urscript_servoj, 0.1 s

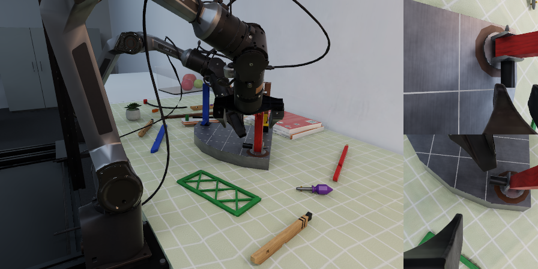R joints -1 81 -50 51 46 -90, 326 -181 147, 40 49 -77, 80 -59 3, 99. L joints -33 126 -99 -46 49 28, 380 -83 83, 6 -67 -74, -61 -61 51, 23. Camera -46 -676 337, 42 84 -34, 89 -45 0
servoj([-0.0192, 1.4204, -0.8669, 0.8830, 0.7979, -1.5672]) # right
rq_move(2) # right
servoj([-0.5798, 2.1907, -1.7242, -0.7959, 0.8596, 0.4817]) # left
rq_move(197) # left

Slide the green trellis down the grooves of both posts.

servoj([0.0539, 1.4172, -0.8537, 0.7066, 0.8360, -1.5278]) # right
rq_move(0) # right
